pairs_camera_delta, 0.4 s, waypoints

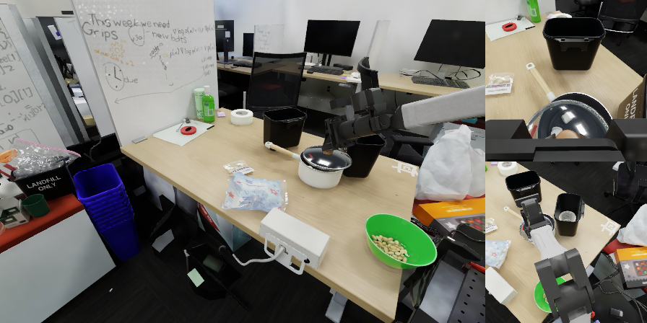R 301 -47 757, -35 6 94, 91 -22 35, 33. Camera 532, 1 -83 -55

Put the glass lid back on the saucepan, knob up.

position x=+5 y=-32 z=+17 rotation rx=+2.5 ry=+0.5 rz=+1.7 grip=-33
